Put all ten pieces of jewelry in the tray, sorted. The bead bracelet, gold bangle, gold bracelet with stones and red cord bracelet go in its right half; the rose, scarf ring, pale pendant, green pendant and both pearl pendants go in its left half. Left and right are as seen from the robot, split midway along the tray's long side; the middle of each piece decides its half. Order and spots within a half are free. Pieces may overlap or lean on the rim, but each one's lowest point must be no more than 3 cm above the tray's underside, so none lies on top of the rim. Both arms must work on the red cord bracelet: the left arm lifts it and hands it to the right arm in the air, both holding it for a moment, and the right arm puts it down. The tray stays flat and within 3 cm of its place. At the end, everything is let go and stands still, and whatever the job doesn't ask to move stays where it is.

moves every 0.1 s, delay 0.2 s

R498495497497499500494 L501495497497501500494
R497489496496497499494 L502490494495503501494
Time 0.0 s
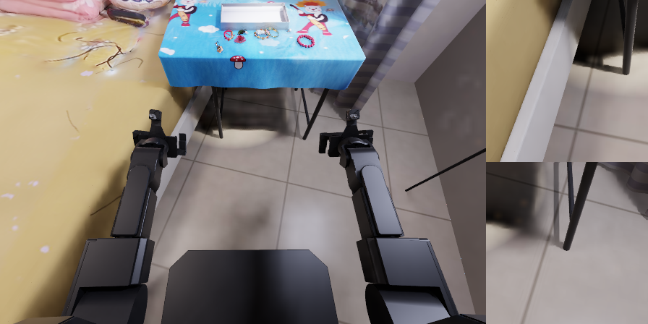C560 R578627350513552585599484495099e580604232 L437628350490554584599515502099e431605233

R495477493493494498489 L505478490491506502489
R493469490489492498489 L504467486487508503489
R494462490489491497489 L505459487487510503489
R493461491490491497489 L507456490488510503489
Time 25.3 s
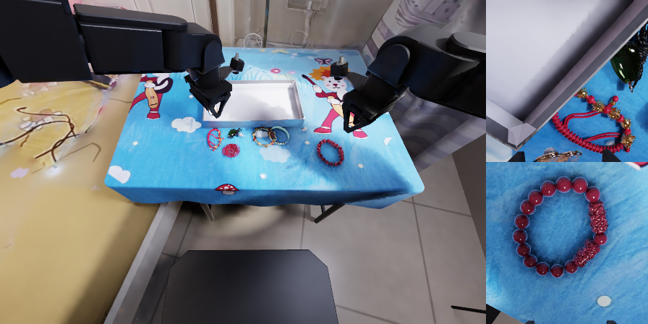C561 R563589324500600500582500558030e627531280 L480598348501600500569499427035e422518308

L506498535
L505500533
L502503532
L502509529500497500500
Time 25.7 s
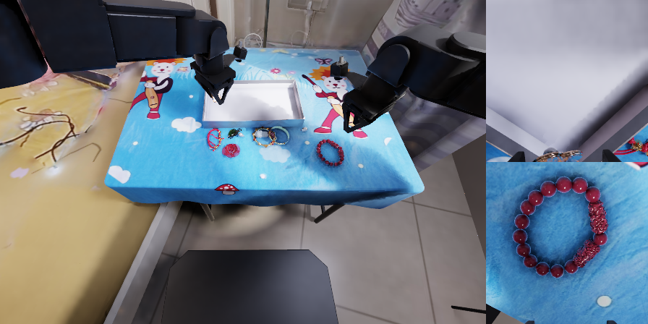C561 R563589324500600500582500558030e627531280 L482598360500600501568500426035e430518310

L503515523499497500500
L502520515
L501521510
L499514505
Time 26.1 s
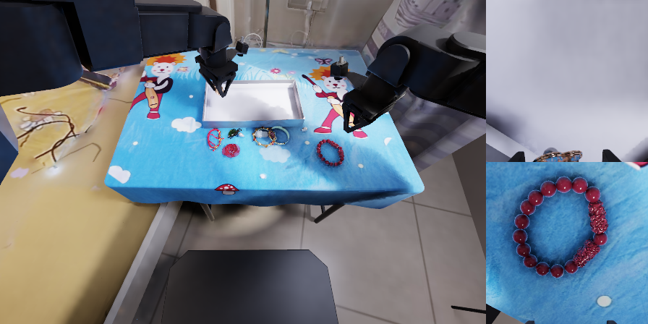C561 R563589324500600500582500558030e627531280 L483602368500600500568500427035e437521312

L499512503
L500511502
L501513499
L500513498
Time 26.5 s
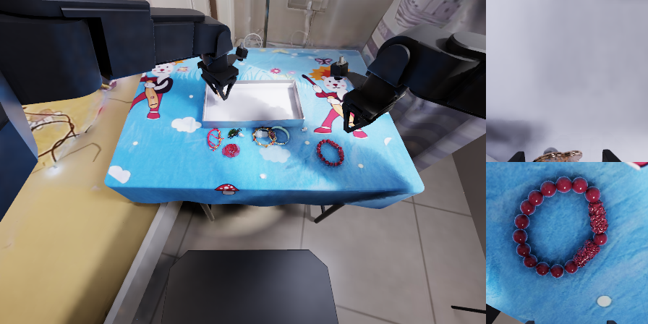C561 R563589324500600500582500558030e627531280 L483608371501600500570499429035e441525313

L499510500
L499507501
L500507500
L500508499
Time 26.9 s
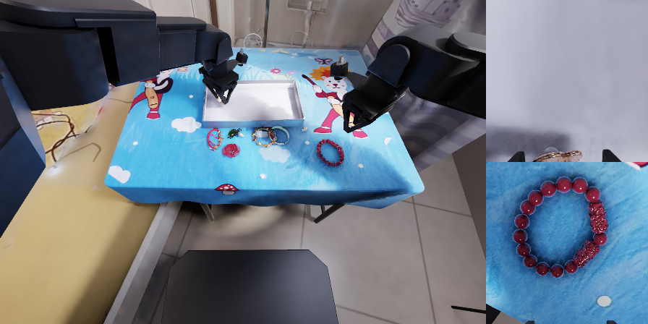C561 R563589324500600500582500558030e627531280 L484611370501600499570499429035e443528313

L500509499
L500507499500501501525
L500503500500500501525
L500501500501500501517
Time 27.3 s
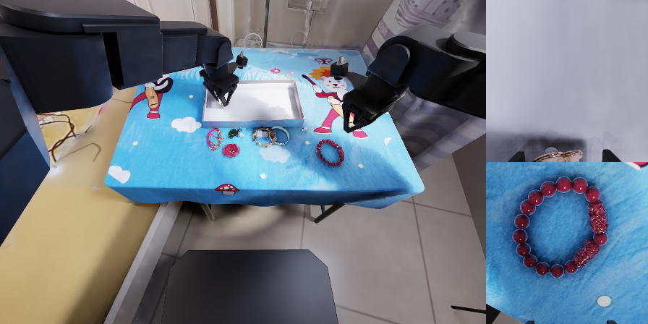C561 R563589324500600500582500558030e627531280 L484614370501600499570499429042e444529313

hold
hold
hold
hold
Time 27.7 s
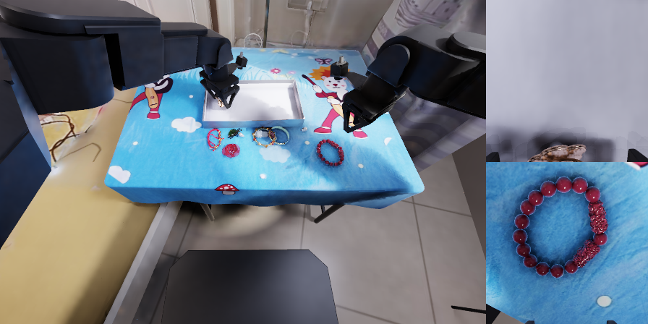C561 R563589324500600500582500558030e627531280 L483614370501600500571499429058e444529313

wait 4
L500495500
L500489500
L502476500
L501465501
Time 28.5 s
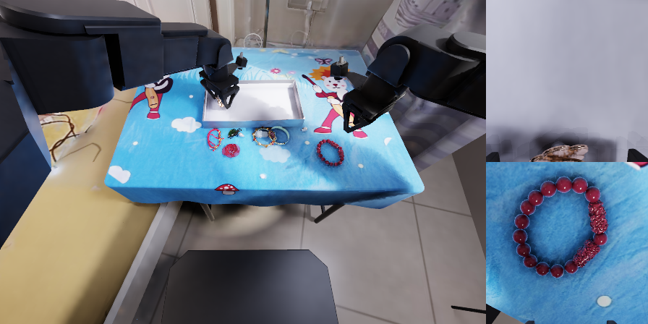C561 R563589324500600500582500558030e627531280 L484614370500600500570500429058e443528313

L500460502501502499500
L503465498501504498500
L506474489500508498500
L507478482499511498500
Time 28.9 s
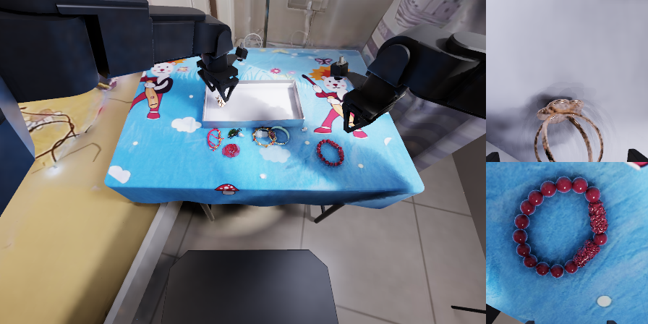C561 R563589324500600500582500558030e627531280 L483604369498600501568502427058e439523313

L508480476500512498500
L508482471500512498500
L509487465500513499500
L510491463501512499500
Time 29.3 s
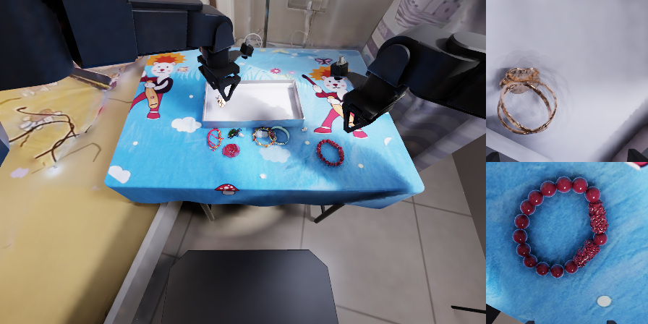C561 R563589324500600500582500558030e627531280 L485598360500600499557499418058e434518312

L508493472500509499500e492486497
L507494471500509500500e494487497
L506493469500508501500
L509494463500510499500
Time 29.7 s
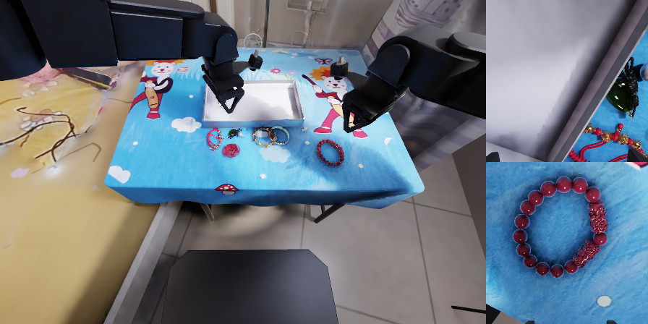C561 R563589324500600500582500558030e627531280 L488597349499600500547500412058e428515310

L507498465500510499500
L505498471500509500500
L504498478500508500500
L503497486500505500500
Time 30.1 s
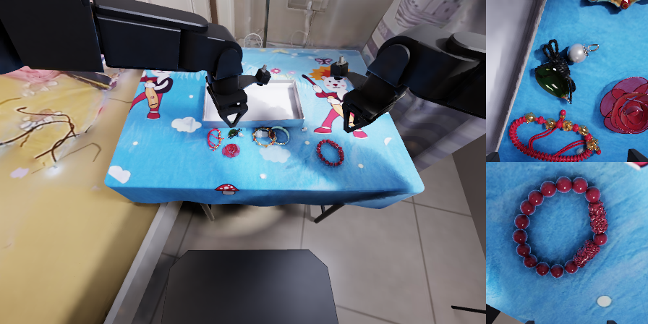C561 R563589324500600500582500558030e627531280 L491597337500600499537499407058e426514309

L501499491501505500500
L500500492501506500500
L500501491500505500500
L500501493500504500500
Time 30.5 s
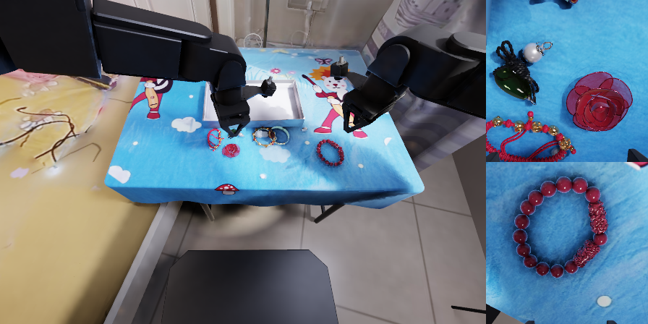C561 R563589324500600500582500558030e627531280 L493598331500600499528500404058e426514309

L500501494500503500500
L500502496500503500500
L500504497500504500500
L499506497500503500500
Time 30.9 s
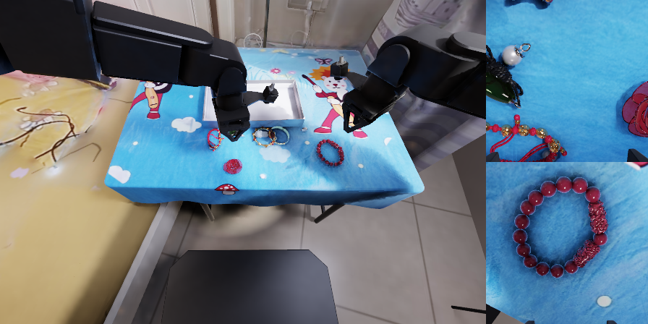C561 R563589324500600500582500558030e627531280 L493599329500600500523500403058e426514309

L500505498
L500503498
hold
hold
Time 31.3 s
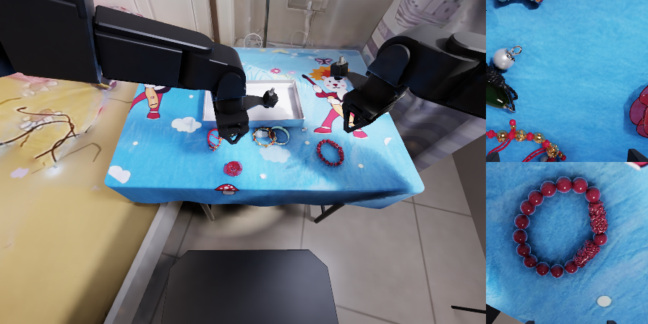C561 R563589324500600500582500558030e627531280 L493601328500600500520500402058e426515309

hold
L500498495500500500506
L500497489500500500506
L502494479
L502492476500500499500
L501492477
